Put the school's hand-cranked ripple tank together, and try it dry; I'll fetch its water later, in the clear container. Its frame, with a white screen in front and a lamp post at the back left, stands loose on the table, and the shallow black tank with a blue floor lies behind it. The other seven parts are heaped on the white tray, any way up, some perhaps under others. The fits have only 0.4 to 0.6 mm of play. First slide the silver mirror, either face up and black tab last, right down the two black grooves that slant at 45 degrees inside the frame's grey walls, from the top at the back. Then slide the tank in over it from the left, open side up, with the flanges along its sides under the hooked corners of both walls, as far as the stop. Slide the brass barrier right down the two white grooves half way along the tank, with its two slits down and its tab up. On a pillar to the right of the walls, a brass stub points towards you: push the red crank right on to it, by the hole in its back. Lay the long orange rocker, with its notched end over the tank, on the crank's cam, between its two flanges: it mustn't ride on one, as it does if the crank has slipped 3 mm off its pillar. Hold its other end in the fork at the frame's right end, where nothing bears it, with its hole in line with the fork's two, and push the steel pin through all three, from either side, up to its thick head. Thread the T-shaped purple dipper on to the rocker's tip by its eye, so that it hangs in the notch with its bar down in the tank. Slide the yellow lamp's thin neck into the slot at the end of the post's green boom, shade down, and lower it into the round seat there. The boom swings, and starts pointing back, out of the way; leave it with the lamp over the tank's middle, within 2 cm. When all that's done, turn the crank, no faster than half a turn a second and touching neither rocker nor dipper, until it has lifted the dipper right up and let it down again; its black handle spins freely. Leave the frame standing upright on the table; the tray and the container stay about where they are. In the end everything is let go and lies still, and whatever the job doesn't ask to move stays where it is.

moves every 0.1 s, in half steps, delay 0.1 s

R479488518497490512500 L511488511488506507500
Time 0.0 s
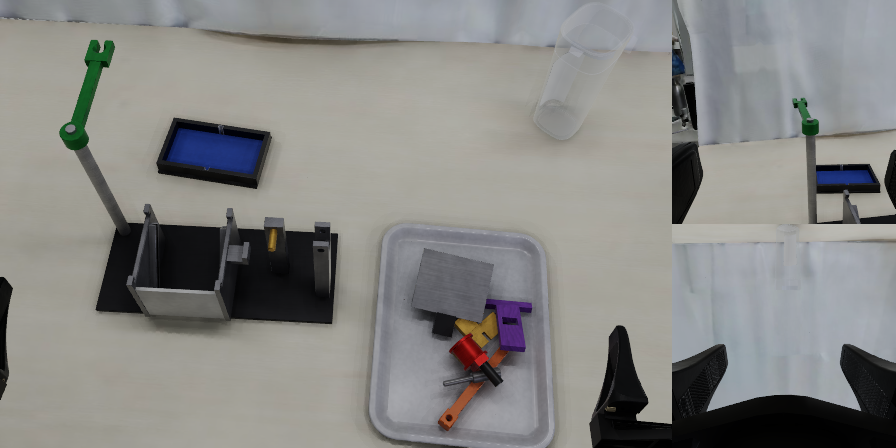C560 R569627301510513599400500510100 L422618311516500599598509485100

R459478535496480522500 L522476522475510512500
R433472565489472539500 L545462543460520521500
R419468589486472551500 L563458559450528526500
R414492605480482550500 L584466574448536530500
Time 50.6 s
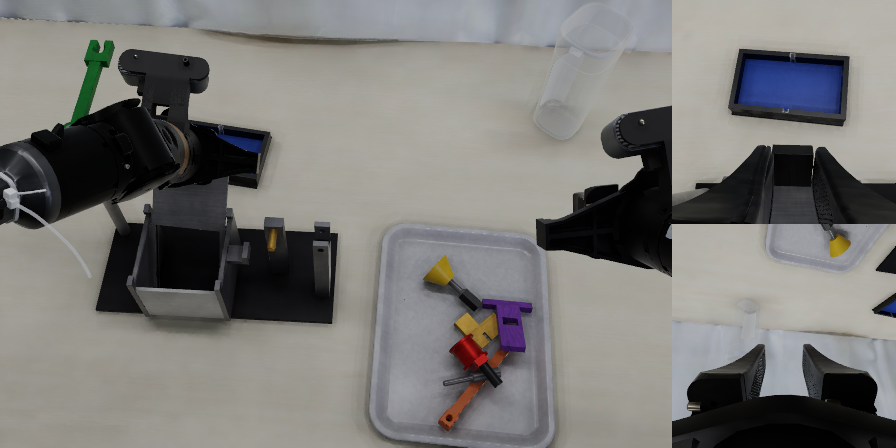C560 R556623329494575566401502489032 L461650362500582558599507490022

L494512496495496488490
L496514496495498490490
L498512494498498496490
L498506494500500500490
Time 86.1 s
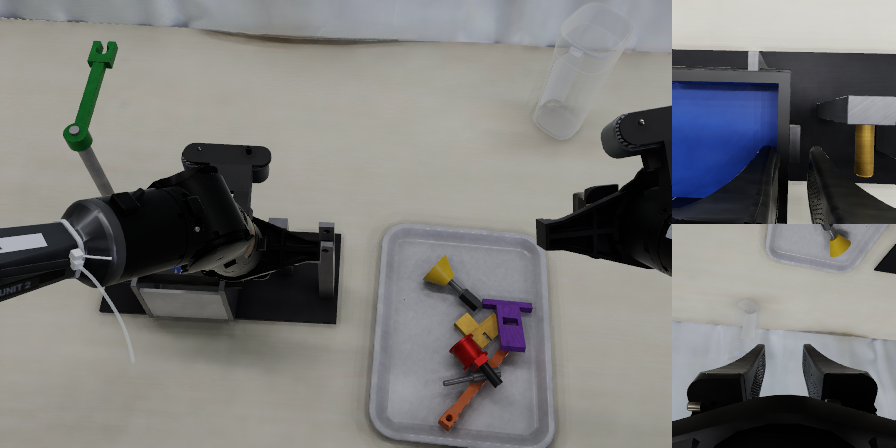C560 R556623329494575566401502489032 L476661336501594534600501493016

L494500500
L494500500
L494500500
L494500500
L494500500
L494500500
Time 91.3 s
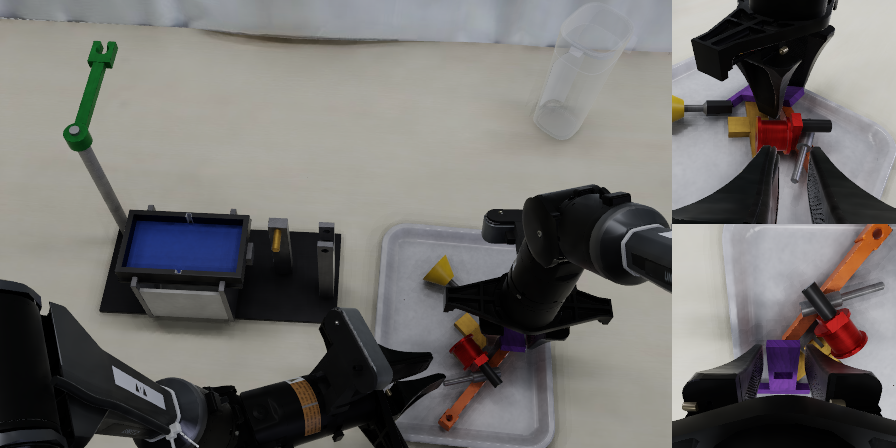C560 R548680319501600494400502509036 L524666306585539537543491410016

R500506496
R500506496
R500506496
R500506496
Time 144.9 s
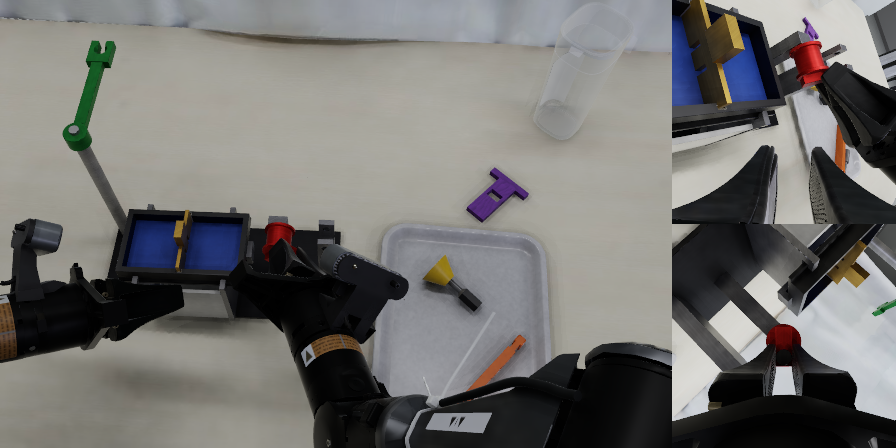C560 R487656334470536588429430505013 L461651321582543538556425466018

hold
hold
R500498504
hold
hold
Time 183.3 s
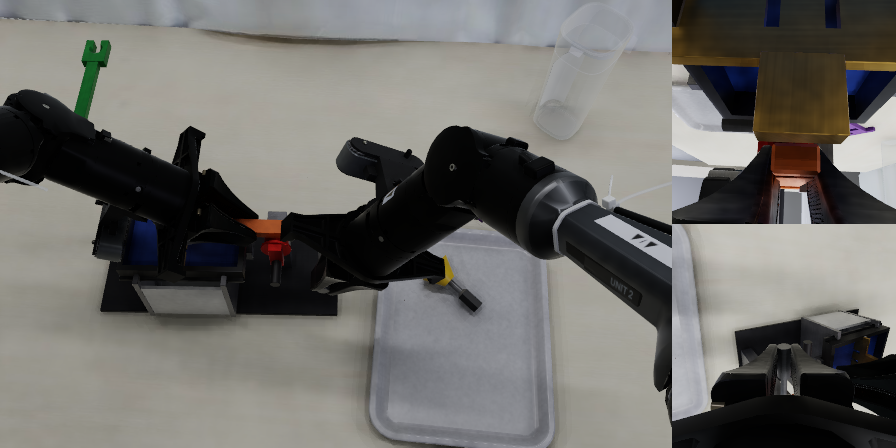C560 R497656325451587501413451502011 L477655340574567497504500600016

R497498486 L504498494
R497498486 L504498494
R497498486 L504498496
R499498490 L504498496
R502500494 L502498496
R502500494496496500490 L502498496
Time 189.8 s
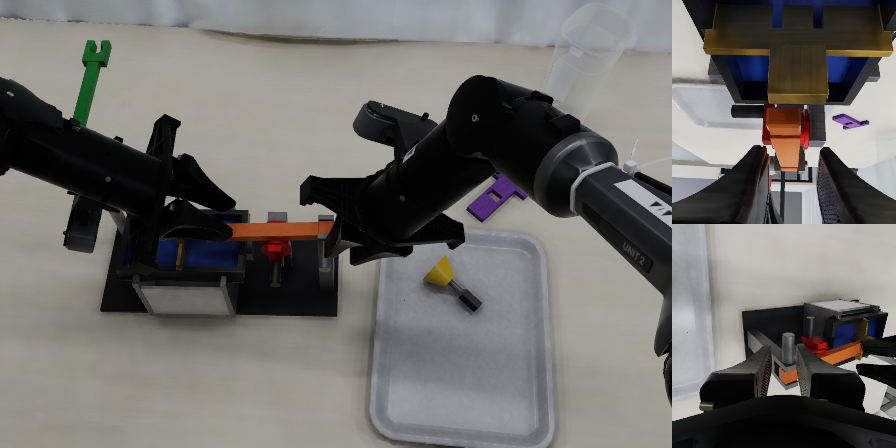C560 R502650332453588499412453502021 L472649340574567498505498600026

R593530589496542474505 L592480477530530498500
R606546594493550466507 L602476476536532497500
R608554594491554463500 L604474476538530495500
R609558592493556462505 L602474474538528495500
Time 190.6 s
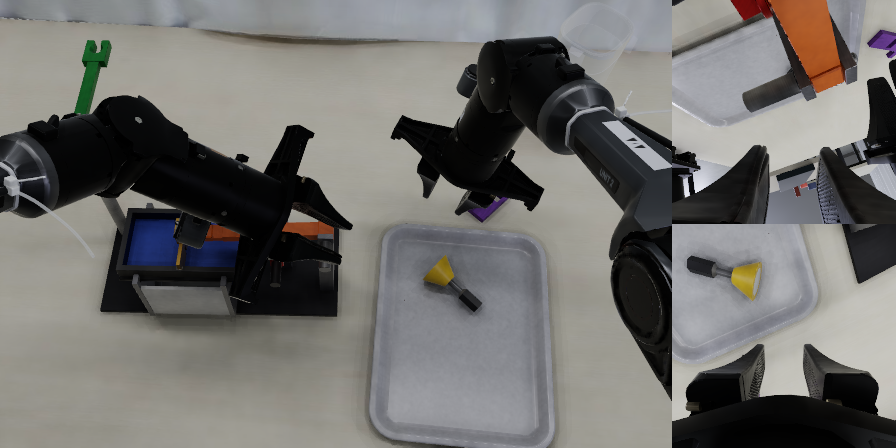C560 R533667357491599508414488549034 L502645331574568500533465588026

R595532563508548469500 L577530542557500512500
R572520547508536477500 L571528543557498514500
R555512538507528483500 L569522541559498513500
R534502525505518492500 L571512533559498511500
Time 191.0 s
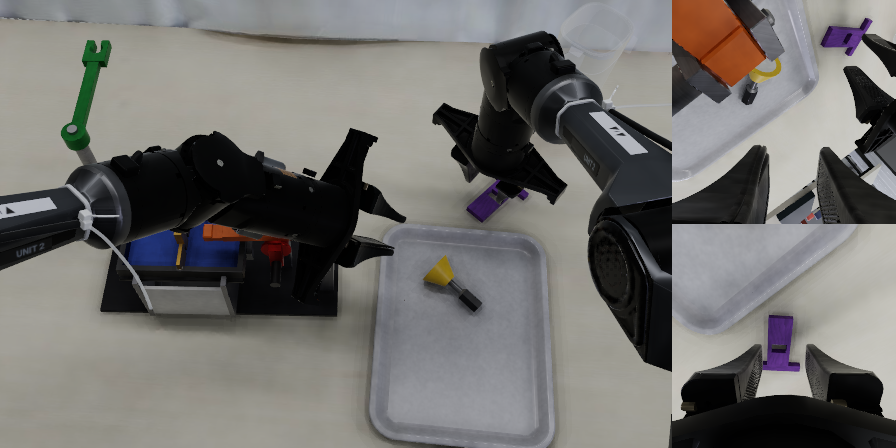C560 R547674365509599510426500568037 L514648336570569520535442574026

R519496517504510498500 L570504527561500509500
R511492511504506500500 L570496519561500509500
R509492509504504500500 L569490513561500509500
R507492510 L567484505559498508500
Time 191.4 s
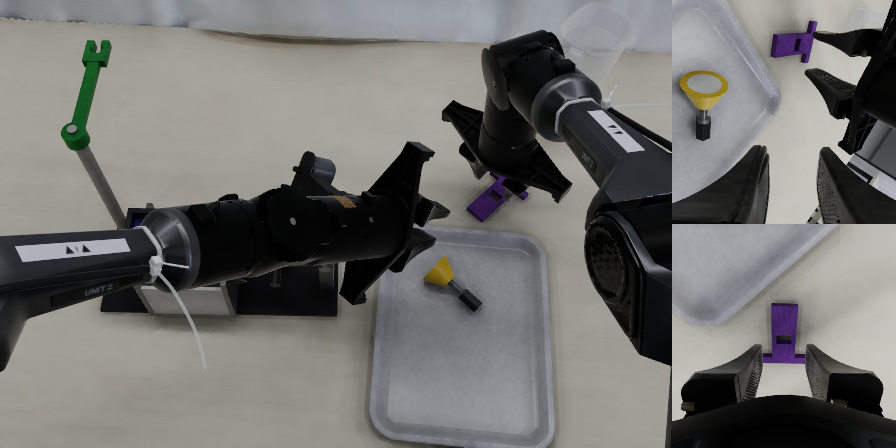C560 R549675367512599510429502570037 L525649340566562542539424553026

R507492510 L562480499561498507500
R507492510 L552488496559500511500
R505494508 L546498496560502517500
R502496504 L532516500556502526500
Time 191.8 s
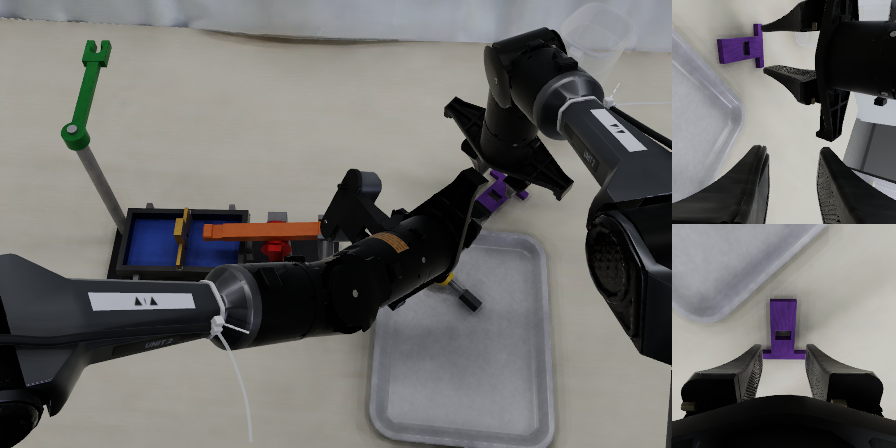C560 R550674368512599511430501571037 L534648339563550559541414529026

L524528500555502532500
L514534501551502536500
L510538501549502536500
L506538500549502538500
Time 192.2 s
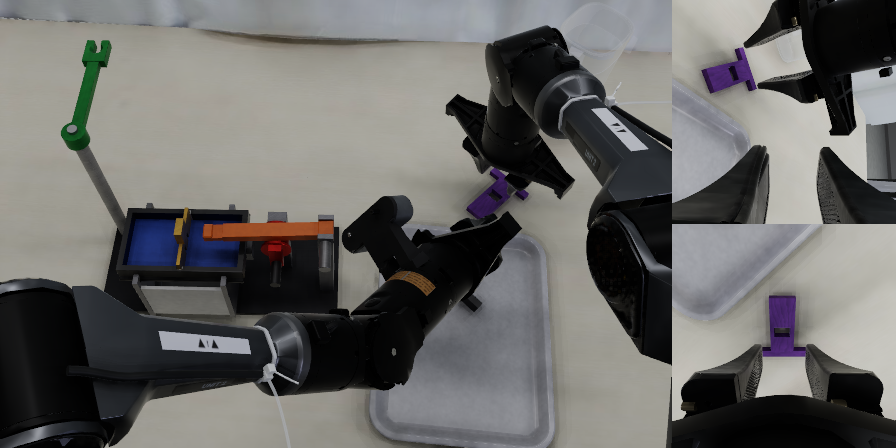C560 R550674368512599511430500572037 L538652338557542571556417504026

L506536496547502538500
L503534492547502538500
L503532490547502538500
L501528490541500535500
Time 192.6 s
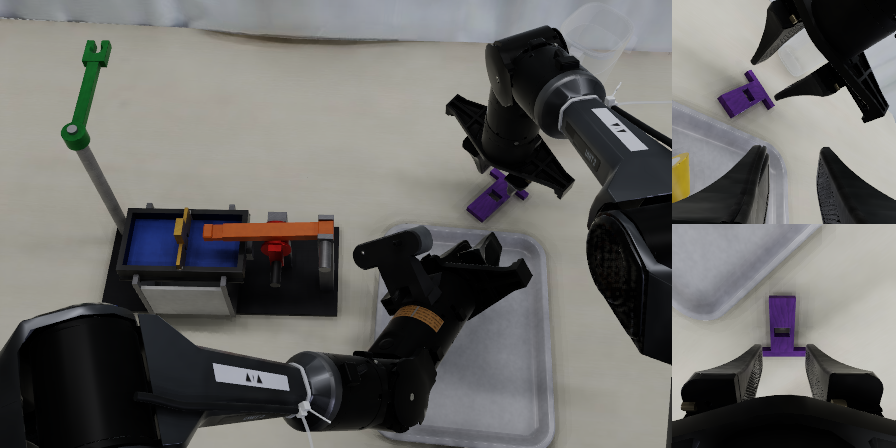C560 R550674368512599511430500572037 L538659338550535579571432485026

L501522490537500531500
L499514492528500524500
L501510492521500518500
L502504496513500511500
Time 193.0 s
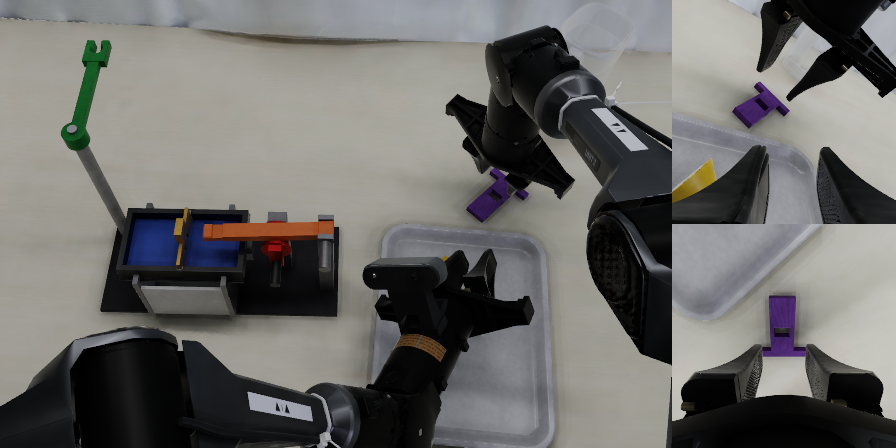C560 R550674368512599511430500572037 L537663336546528584581447474026

L504502498508500505500
L504500498506500504500
L504500498
L504500498
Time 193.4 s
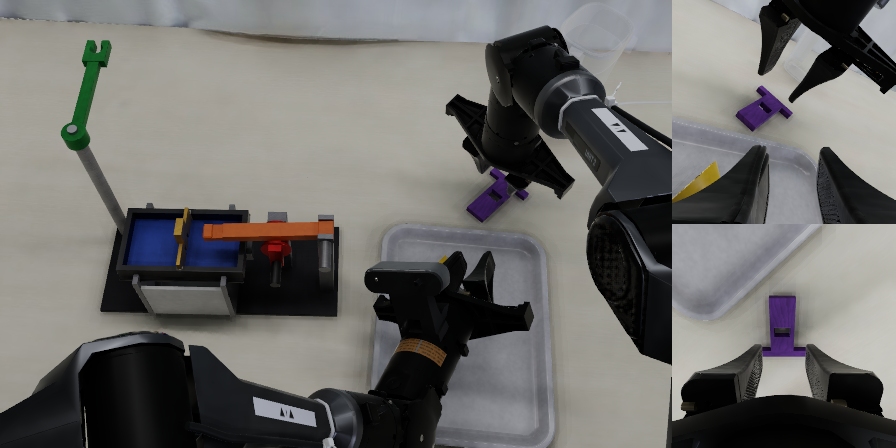C560 R550674368512599511430500572037 L537663336545527585582450472026

L506502498
L504502498
hold
hold
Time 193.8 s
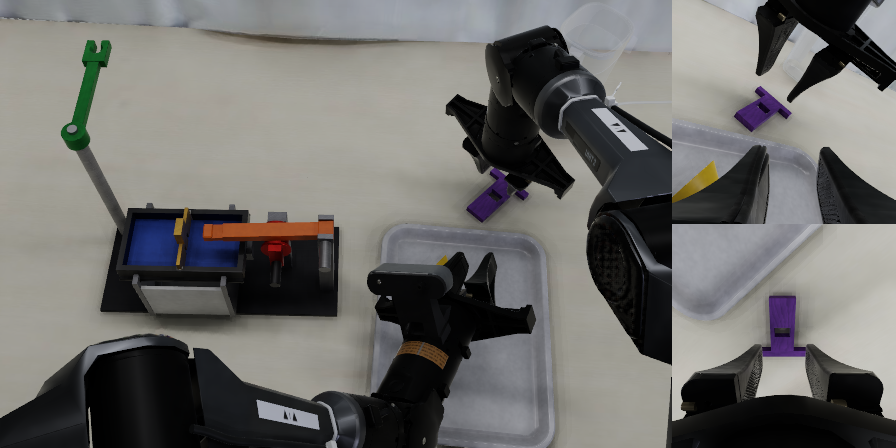C560 R550674368512599511430501572037 L537663336545526586583452471026

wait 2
R502516500
R502530502
R504546504
R506558504
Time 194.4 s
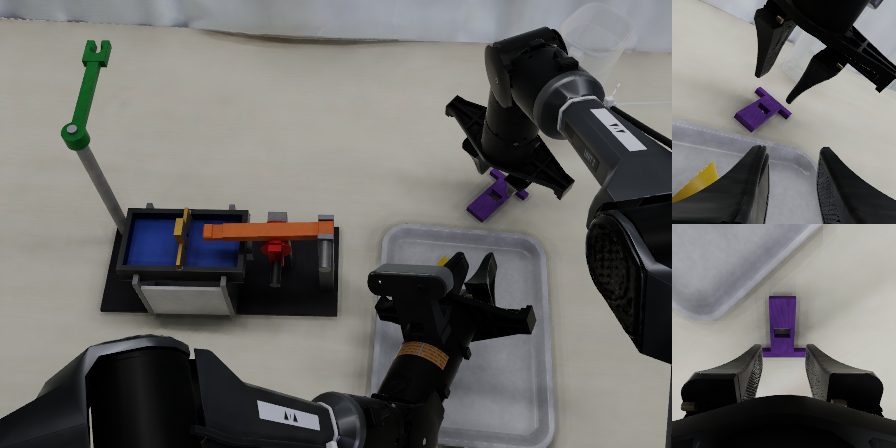C560 R550675368513599511430501571037 L537663336545526586583452471026

R508552503
R508542501
R506530502
R504524500
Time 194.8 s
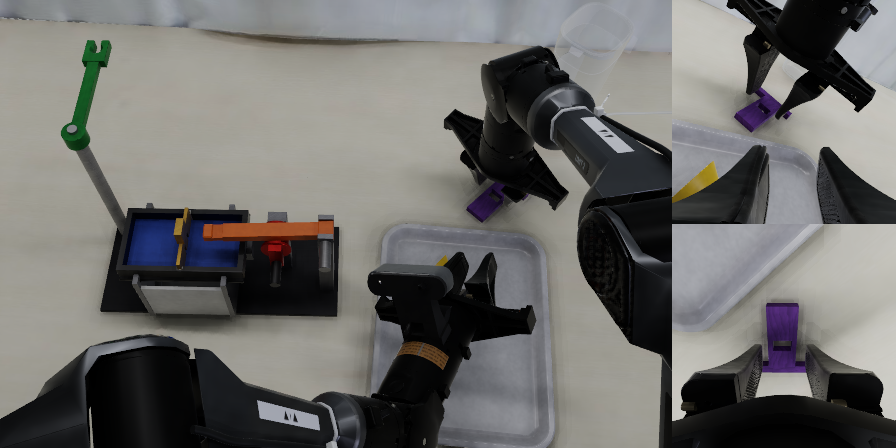C560 R551681369513599511430501571037 L537663336545526586583452471026

R504518500
R504516498
R504512498
R504512498
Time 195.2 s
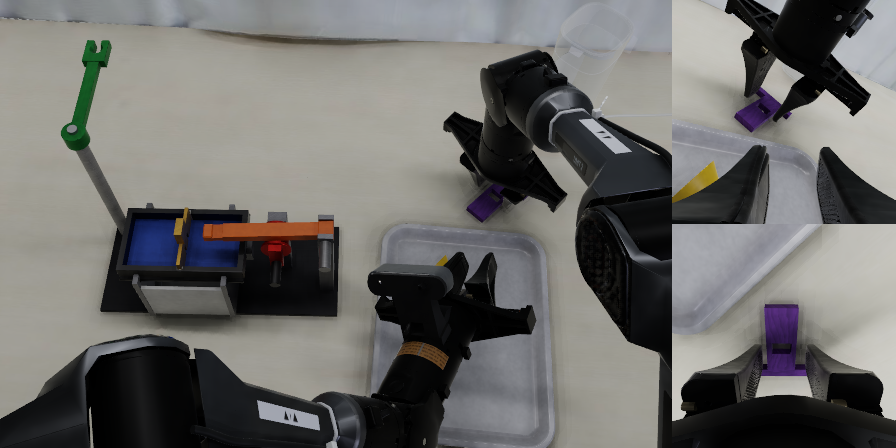C560 R551683369513599511430501571037 L537663336545526586583452471026

R504512498
R504512498
R504510498
R502506498
R500504498500500500475
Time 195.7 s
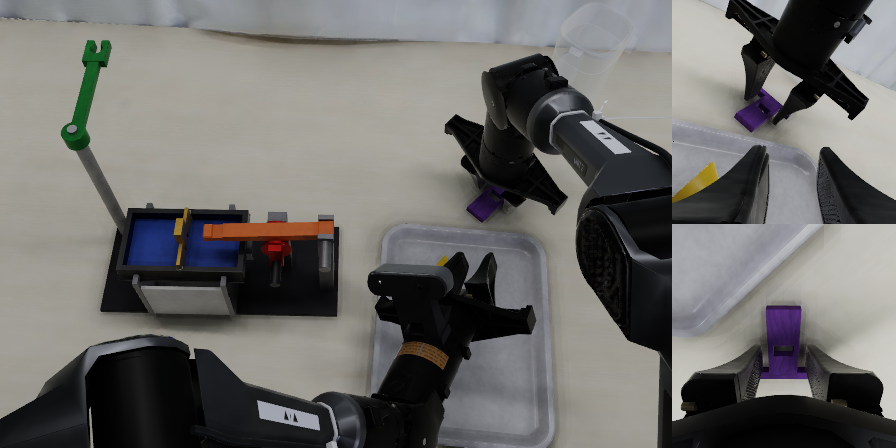C560 R551684369513599511430501572037 L537663336545526586583452471026

R500500500500500500475
R500500500500500500486
R500498500500500500488
R500500500500500500488
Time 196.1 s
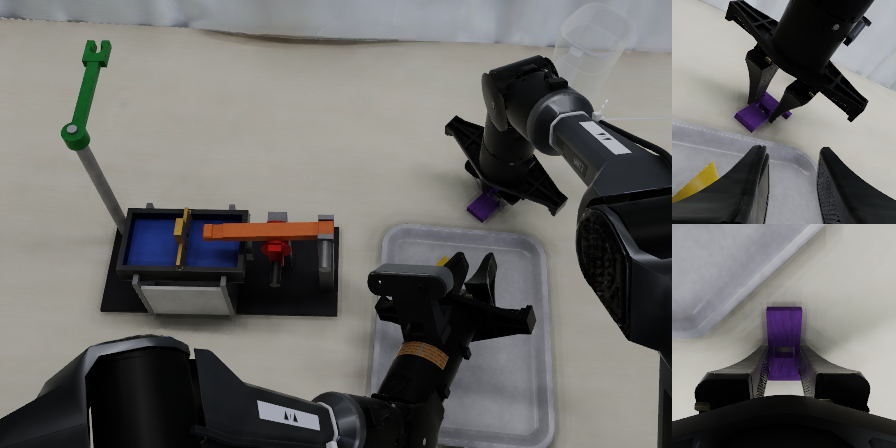C560 R551684369513599511430501572025 L537663336545526586583452471026

R500500500500500500488
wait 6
R498488500 L515496483498510500500
R498476500 L530490468498520500500
R498462500 L550486442494534500500
R498446500 L562480421492546501500
R473428492501502512490 L564464415488552499500
R448418482500504522490 L562452419486552497500
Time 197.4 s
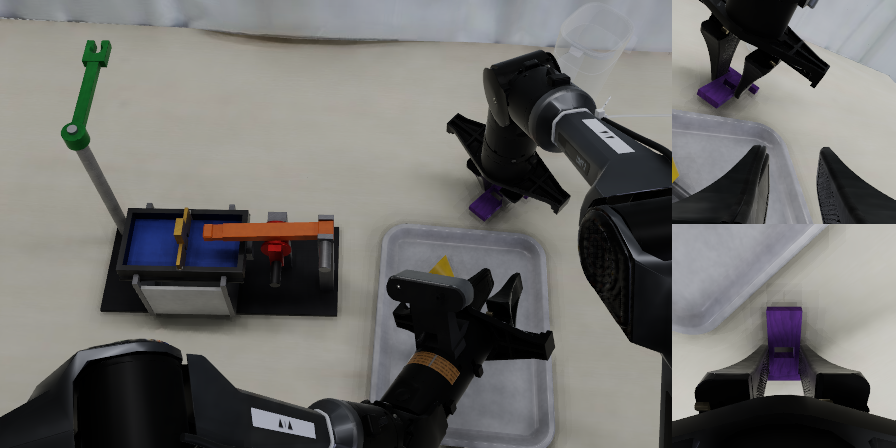C560 R552682368513599510431502572025 L543662330556527579579452461026

R411418463495510539490 L552440422482552499500
R382422447492512551490 L542434421482552501500
R367422436489512559490 L522432420483552509500
R364422430487512561490 L506434421483552515500
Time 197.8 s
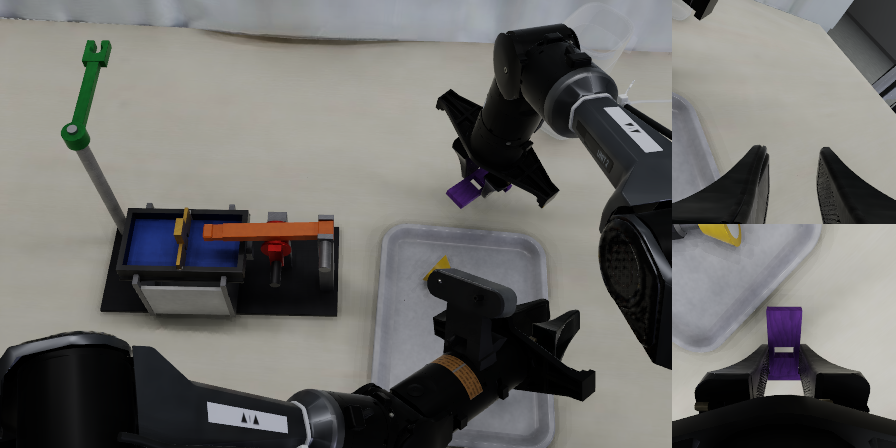C560 R540670363495600508437490577025 L554651314578532553561447442026

R368414432487510561490 L479438429488548527500
R373408434489510561490 L455444437493544535500
R379398435489510561490 L434444453486526531500
R383392435489508561490 L421444468480508526500
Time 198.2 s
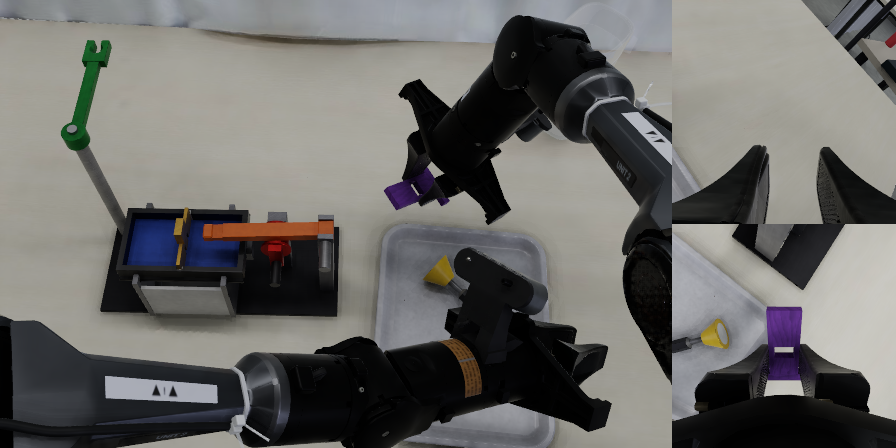C560 R520658353464593504449477583025 L553640303585544529550449430026

R387386435489506561490 L417440484469490514500
R389382434489506561490 L417438494462478507500
R381398435489508565490 L415446517470474506500
R373412436489510571490 L411456537483474511500
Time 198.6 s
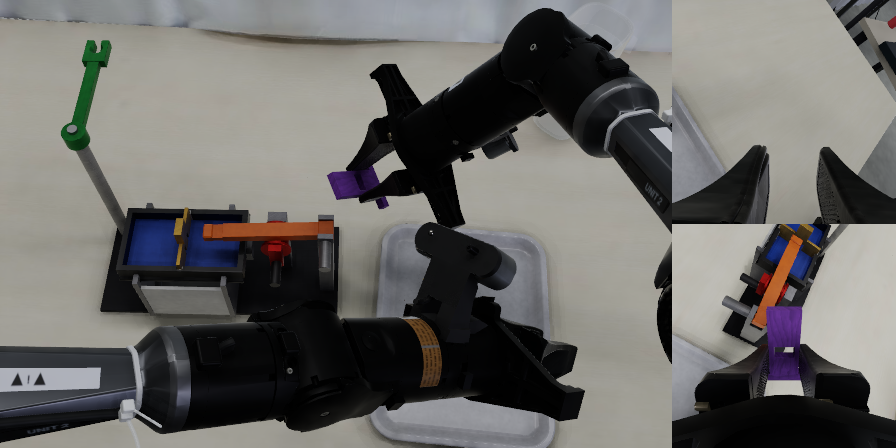C560 R506644346440580503462469587025 L543630299582553523554444437026

R384438449493516563490 L406464551497476518500
R401454466494522555490 L402470556502476520500
R432466479497522540490 L400472558506476520495
R455474487498520530490 L398474558506474520495
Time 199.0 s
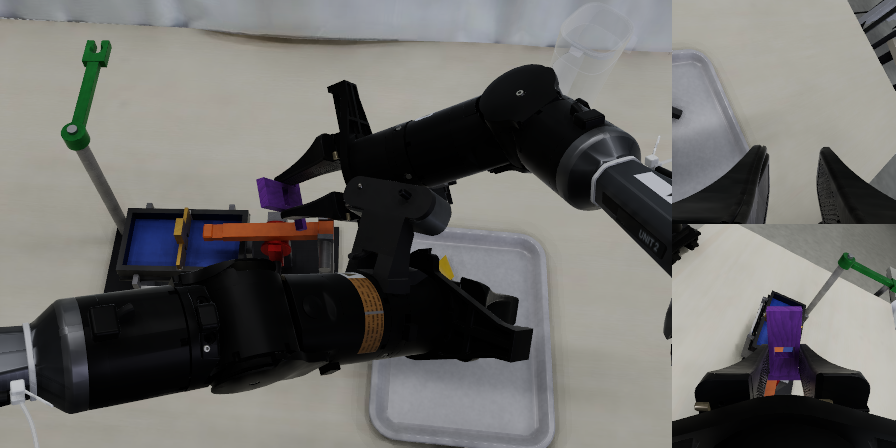C560 R486635336417555505483467593025 L528620306574559532566445448025

R473476494501512518490 L398476558506472520500
R484478499503506510490 L396476556505470518500
R490478499504500506490 L392484552503468518500
R492480497504500506490 L390492551503466518500
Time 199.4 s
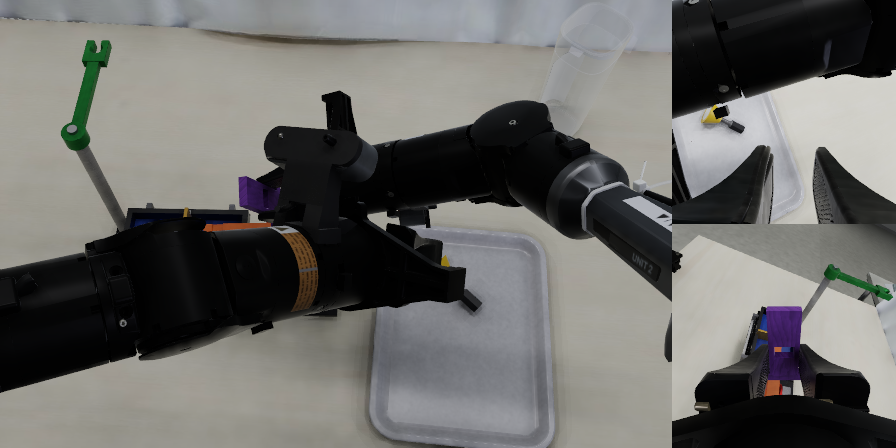C560 R483635335413549510493467594025 L514615315564563544576453456022

R492480497502498506490 L385506545500464520500
R492480497502498506490 L383516543498460520500
R494482496 L381522539496458520500
R494486496 L380522535497458518500
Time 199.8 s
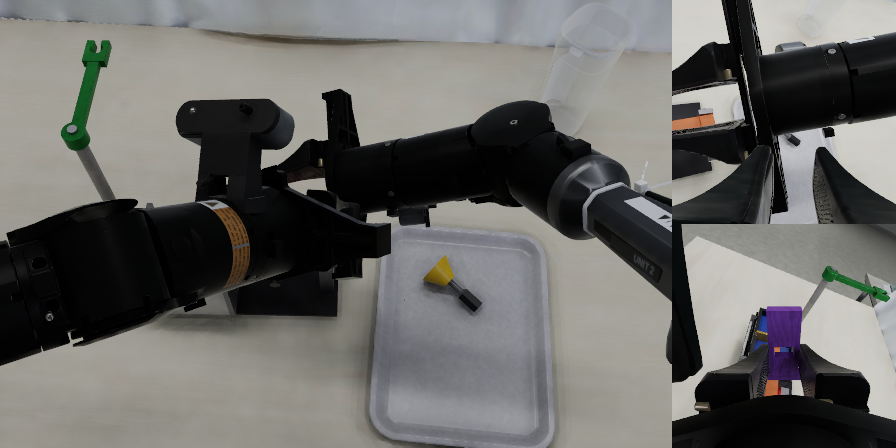C560 R483634335413548511493466594025 L500614321551567553586460467022

R496488496 L392518530497462516500
R496494498 L404512523499466512500
R498496498 L423508518499472510500
L439506513501478508500
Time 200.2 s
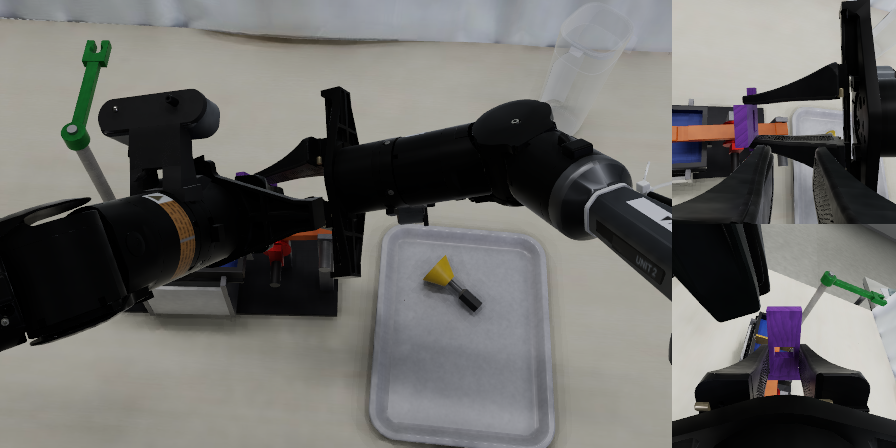C560 R482632335412547511493466594025 L484617326534571562594467486022

L456506507500484506500
L470506504498490504500
L478504504498492504500
L480504504498494504500
